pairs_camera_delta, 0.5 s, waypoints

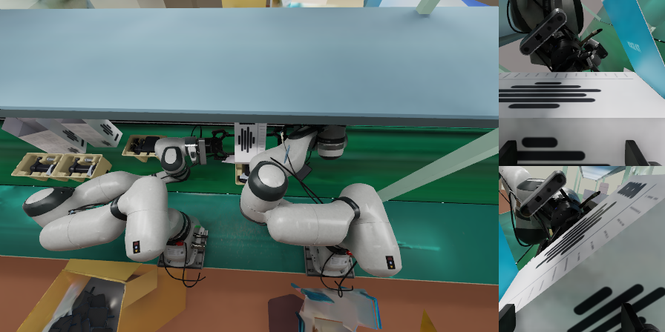R 75 -106 857, -98 3 21, 3 -97 25, 89. L -69 -103 859, 99 -5 15, -2 90 44, 89. Camera 923, -2 -46 -89

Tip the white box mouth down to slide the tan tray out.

R: position x=-11 y=-41 z=+49 rotation rx=-17.9 ry=-1.3 rz=-0.6 grip=-1 | L: position x=+11 y=-41 z=+46 rotation rx=-17.3 ry=+1.4 rz=+1.2
